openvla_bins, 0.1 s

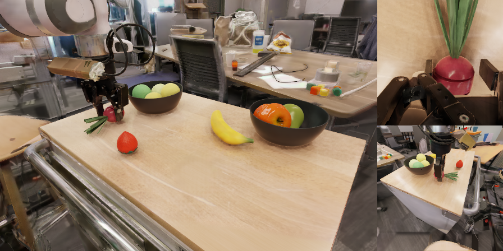R -220 -27 643, 4 89 46, -90 -17 40, 62. Camera 292, -3 -88 -47

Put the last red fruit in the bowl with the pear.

128 127 128 128 128 128 181
